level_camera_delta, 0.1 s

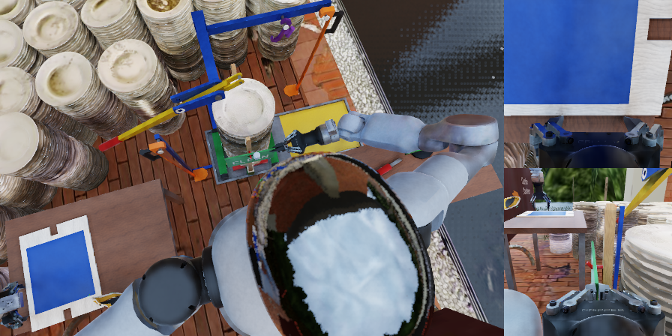R 73 993 305, -94 29 -20, -22 -2 98, 5. L -748 996 -217, -23 97 -8, 31 -1 -95, 89. Camera 1474, 0 97 23, 100 0 0

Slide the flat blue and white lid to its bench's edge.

R498506509500500500495 L528501506502496496499
